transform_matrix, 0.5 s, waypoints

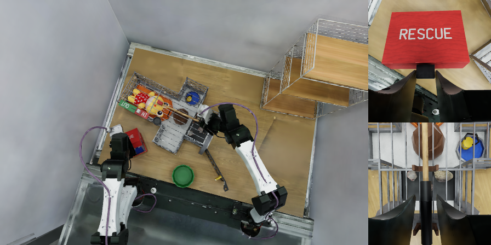R 374 38 159, 15 71 -69, 97 -23 -2, 34. L 173 368 134, 39 30 -87, 58 -81 -2, 30. Camera 172 93 1117, 19 4 -98, 23 -97 0
right matrix: 0.170 0.973 0.153 0.374 0.671 -0.228 0.705 0.038 0.721 -0.017 -0.692 0.159; gripper: 0.034
left matrix: 0.714 0.580 0.392 0.173 0.496 -0.814 0.302 0.368 0.494 -0.022 -0.869 0.134; gripper: 0.030

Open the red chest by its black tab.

right matrix: 0.170 0.973 0.153 0.373 0.671 -0.228 0.705 0.038 0.721 -0.017 -0.692 0.160
left matrix: 0.663 0.593 0.457 0.195 0.489 -0.805 0.335 0.382 0.566 0.002 -0.824 0.156
